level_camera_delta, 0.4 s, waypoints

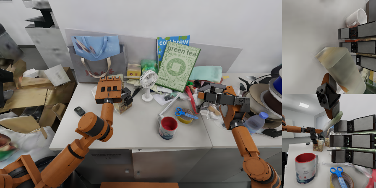R 251 422 403, -100 3 5, -5 -81 -59, 11, tips -134 -61 123, -116 -78 115, -87 -99 113, -67 -125 102. L -102 588 503, 15 98 -13, -77 20 61, 36, tips -135 59 129, -148 117 119, -111 133 121, -81 152 113. Base. Head 0 46. Camera 656, 1 72 69, 100 -1 0

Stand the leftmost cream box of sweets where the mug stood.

R500500500500500500499t500500500i500500500m499500500r500500500 L500500497500500500530t501496503i490511510m479522507r474528503 E500500
